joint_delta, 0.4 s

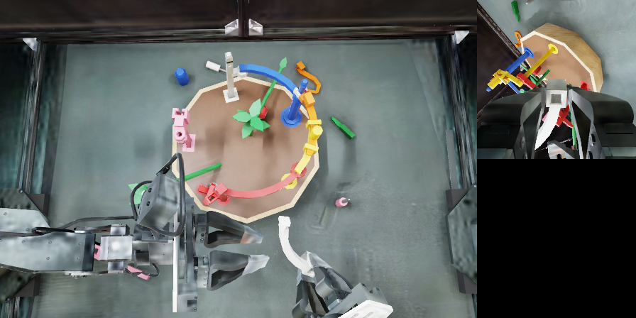R joints 29 12 11 -45 89 -109, -35 -90 173, 75 12 -66, -60 54 -59, 19. L joints -2 -3 44 -8 -33 -32, -9 -13 228, 2 -99 -15, 78 11 -62, 30. Camera 2 5 718, 22 1 -98, -1 -100 -1

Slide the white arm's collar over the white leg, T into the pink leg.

R506490523484508474481 L485528482475499519501
